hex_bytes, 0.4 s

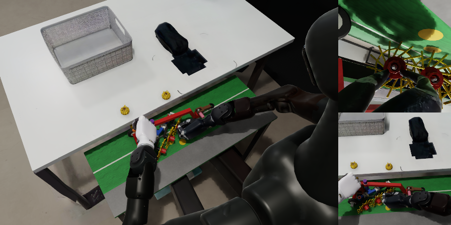R 41 956 549, -69 49 53, -46 28 -84, 16, tips 0 92 166, -1 129 182, -14 93 121, -32 100 124, -51 106 119. L -114 871 472, -52 77 37, 45 -12 89, 12, tips -3 104 161, -4 143 167, 12 111 112, 28 109 113, 48 110 110. Camera 882, 0 84 55, 100 0 0

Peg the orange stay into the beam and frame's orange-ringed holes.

800800800800800800FFF8008008008008008008008008008008008008008008006ED83F8D68008E3A0DFFF800800800800800800800800800800800800800800800
